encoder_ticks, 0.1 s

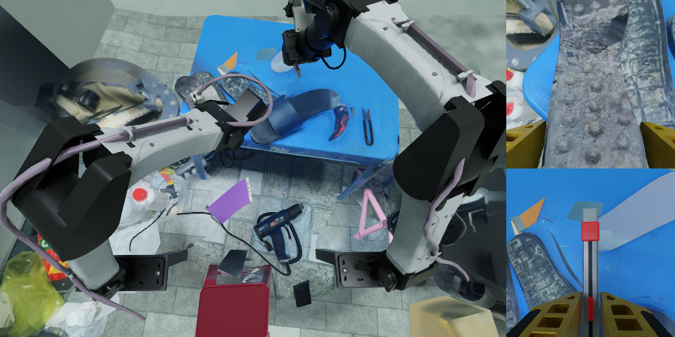R joints 21 127 117 -50 0 7, 513 -109 135, 46 18 -87, 26 -96 -7, 14. L joints -42 121 78 -35 -39 -65, 382 107 26, 55 36 -75, 48 -87 -6, 77. Camera 85 -1 609, 28 -1 -96, -1 -100 1
2292,3496,3383,1475,2053,2131,14,1570,3421,2933,1651,1606,1304,77

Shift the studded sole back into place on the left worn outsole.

2292,3496,3383,1475,2053,2131,0,1565,3412,3011,1577,1607,1289,36
